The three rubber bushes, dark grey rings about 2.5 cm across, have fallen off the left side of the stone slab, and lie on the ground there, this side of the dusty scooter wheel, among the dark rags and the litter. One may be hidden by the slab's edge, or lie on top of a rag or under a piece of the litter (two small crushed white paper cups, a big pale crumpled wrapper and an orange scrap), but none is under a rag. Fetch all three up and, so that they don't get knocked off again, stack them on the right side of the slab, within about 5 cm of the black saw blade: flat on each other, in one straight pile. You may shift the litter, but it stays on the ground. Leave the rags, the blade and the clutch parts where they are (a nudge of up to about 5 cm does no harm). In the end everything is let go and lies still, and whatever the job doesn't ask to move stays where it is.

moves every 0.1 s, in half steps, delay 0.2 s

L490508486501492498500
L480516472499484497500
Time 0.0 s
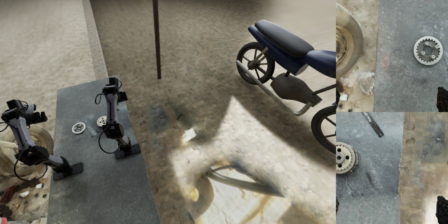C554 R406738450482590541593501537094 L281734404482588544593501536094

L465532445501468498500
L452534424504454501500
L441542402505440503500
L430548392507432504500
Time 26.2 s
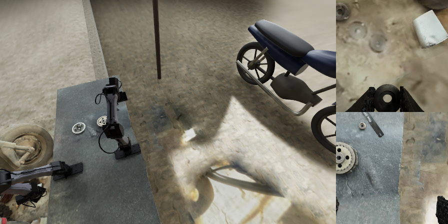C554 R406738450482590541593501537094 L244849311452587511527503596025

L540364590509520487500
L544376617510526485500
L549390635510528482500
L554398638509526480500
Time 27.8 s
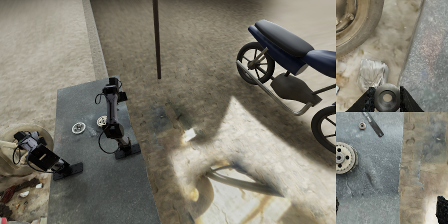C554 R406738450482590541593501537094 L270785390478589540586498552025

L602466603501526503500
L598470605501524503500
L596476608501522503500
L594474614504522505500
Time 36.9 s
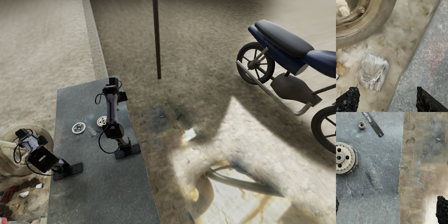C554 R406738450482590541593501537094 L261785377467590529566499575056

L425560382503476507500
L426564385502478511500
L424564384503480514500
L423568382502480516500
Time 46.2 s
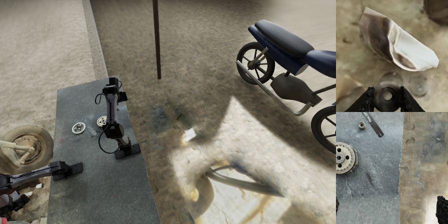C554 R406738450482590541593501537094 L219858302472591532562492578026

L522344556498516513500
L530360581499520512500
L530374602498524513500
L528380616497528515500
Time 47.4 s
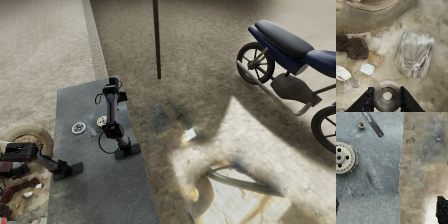C554 R406738450482590541593501537094 L245802348478590537582497557026

L561416621503520507500
L564420623503520507500
L571430623503520507500
L574436623506520506500
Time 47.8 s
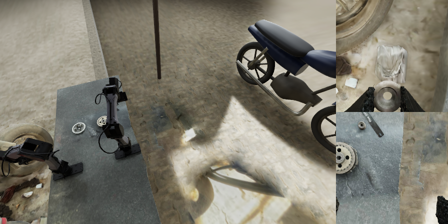C554 R406738450482590541593501537094 L260789372485590540591497541026

L574444623507518507500
L575448625509518508500
L575452628511518512500
L572450633513516513500
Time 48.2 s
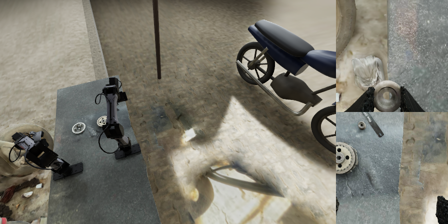C554 R406738450482590541593501537094 L276786388494592539597495526026

L570446639517514514500
L568444650522514515500
L569448658524512511500
L573450667528512512500
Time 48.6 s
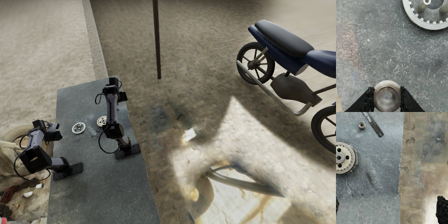C554 R406738450482590541593501537094 L295785403502594535600495509026

L578448674532512510500
L585448681533514508500
L593448684535514505500
L598450684535516502500
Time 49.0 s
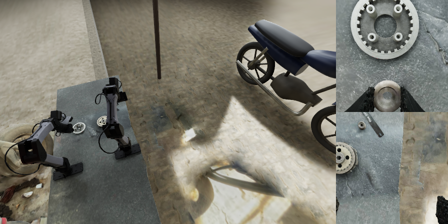C554 R406738450482590541593501537094 L314786422504595531600497494026

L604452682533516501500
L610452680533518498500
L616458678533518498500
L620468673529518496500
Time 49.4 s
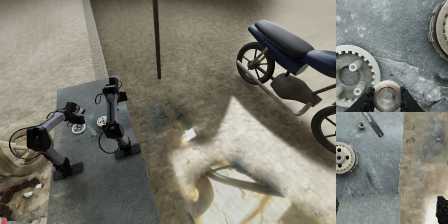C554 R406738450482590541593501537094 L329786440507594533599498484026

L619484663527518496500
L618498654524516497500
L603510633519512496500
L592512618519510496500
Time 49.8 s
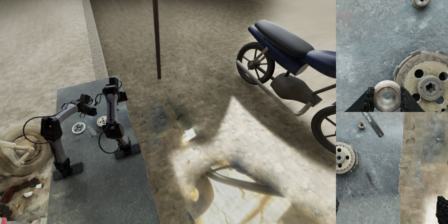C554 R406738450482590541593501537094 L347788462511593536597499474026

L568506592517506497500
L552496576517504497500
L533484558518502495500
L522476549518502495500
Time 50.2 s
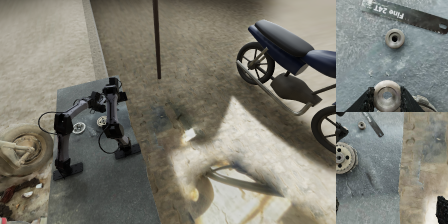C554 R406738450482590541593501537094 L358794473512593536595499470026

L520474542518502495500
L519474544518502495500
L519474544519502496500
L520476545521502495500
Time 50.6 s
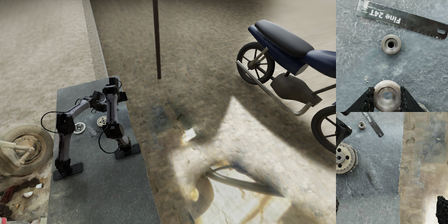C554 R406738450482590541593501537094 L359794473512593535595499470026

L518480538518502495500
L515484534515502496500
L513486528514502497500
L508490520509502497500
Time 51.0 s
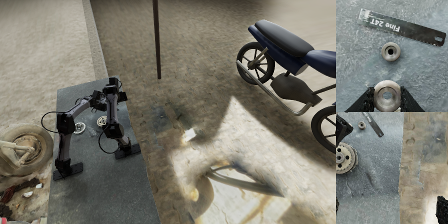C554 R406738450482590541593501537094 L360793476513591539595499470026

L505494511506502499500
L502496504
hold
hold
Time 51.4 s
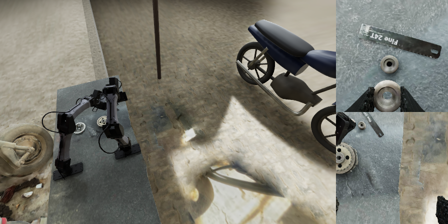C554 R406738450482590541593501537094 L361791479514589543595499470026

hold
L503510509
L507520522
L510536531
L511552529
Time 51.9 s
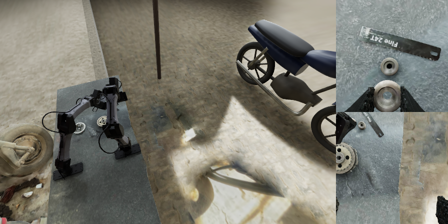C554 R406738450482590541593501537094 L362792481514589544595500470026

L508552517
L504544505
L502530501
L502524501
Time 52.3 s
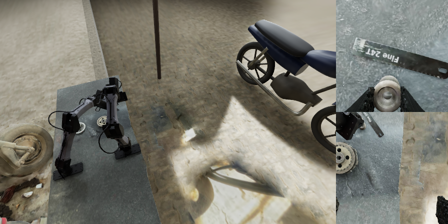C554 R406738450482590541593501537094 L363800485514590542595500470026

L499522497
L498526492
L496526488
L496524488
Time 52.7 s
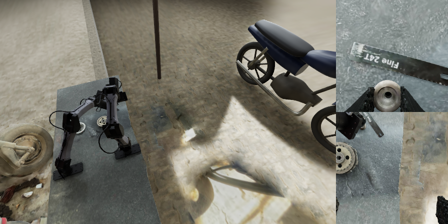C554 R406738450482590541593501537094 L364800486515588545595500469026

L496524488494500501500
L497524486494500501500
L496520488
L497508493
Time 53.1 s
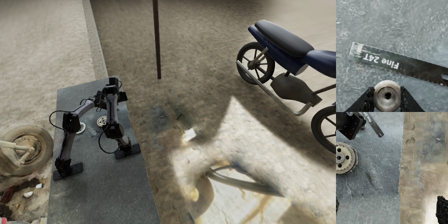C554 R406738450482590541593501537094 L363803485514589543595500469026

hold
L502494501
L500496500
L500496500
